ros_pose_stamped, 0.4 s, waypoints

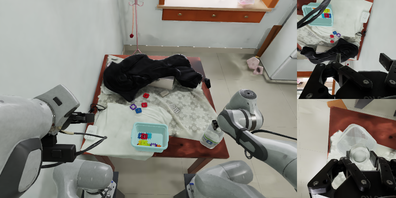R 298 -396 211, 0 1 -100, -19 98 1, 49. L 124 269 624, 50 0 -87, 0 100 0, 87. Camera -138 31 1118, 57 0 -82, 2 -100 2
right_pose: {position: {x: 0.2982, y: -0.3962, z: 0.2105}, orientation: {x: 0.095, y: -0.995, z: -0.004, w: 0.001}}
right_gripper: {position: 0.0495}
left_pose: {position: {x: 0.1245, y: 0.2692, z: 0.6243}, orientation: {x: 0.000, y: 0.966, z: 0.000, w: 0.258}}
left_gripper: {position: 0.0870}

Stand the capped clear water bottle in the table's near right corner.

right_pose: {position: {x: 0.2994, y: -0.3956, z: 0.2103}, orientation: {x: 0.095, y: -0.995, z: -0.002, w: 0.000}}
right_gripper: {position: 0.0874}
left_pose: {position: {x: 0.1244, y: 0.2694, z: 0.6243}, orientation: {x: 0.000, y: 0.966, z: 0.000, w: 0.257}}
